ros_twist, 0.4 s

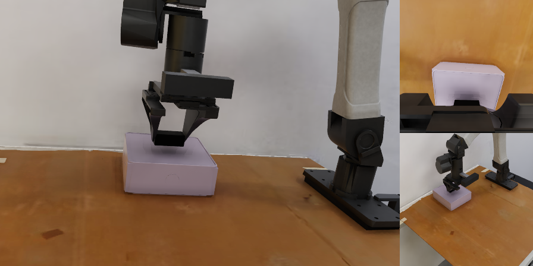R 309 -96 78, -2 0 -100, 100 0 -2, 47. Camera 448 497 257, -30 -92 -27, -95 27 14

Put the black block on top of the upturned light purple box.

twist: {linear: {x: 0.000, y: -0.001, z: -0.008}, angular: {x: 0.00, y: 0.00, z: 0.00}}
gripper: {position: 0.002}
